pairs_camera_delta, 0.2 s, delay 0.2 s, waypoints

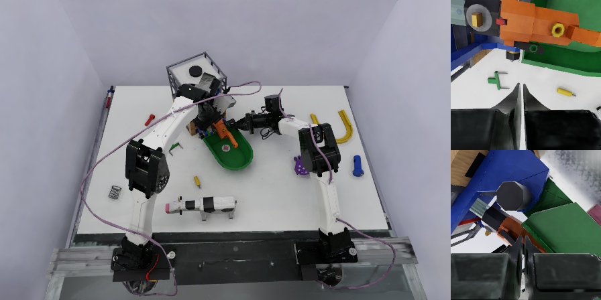R 22 -100 1095, -95 7 29, 13 97 20, 0. L -77 -81 1009, 16 19 97, 65 72 -25, 0. Camera 981, 2 -52 -86

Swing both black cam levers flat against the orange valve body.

R: position x=-3 y=-4 z=-12 rotation rx=+1.0 ry=+1.6 rz=+1.2 | L: position x=+0 y=+0 z=+0 rotation rx=+0.1 ry=+0.0 rz=+0.1
